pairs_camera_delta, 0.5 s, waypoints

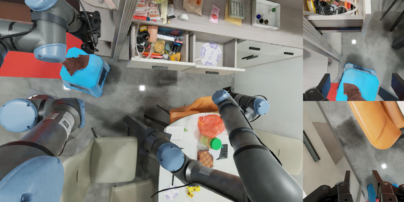R 430 -41 980, -25 -22 94, -48 88 8, 35. L -252 -277 687, 13 -2 99, -1 100 2, 88. Camera 848, 30 2 -95

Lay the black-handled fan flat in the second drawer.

R: position x=-51 y=+199 z=-13 rotation rx=-9.4 ry=-3.7 rz=+20.3 grip=+1 | L: position x=+0 y=+0 z=+0 rotation rx=+0.0 ry=+0.0 rz=+0.0
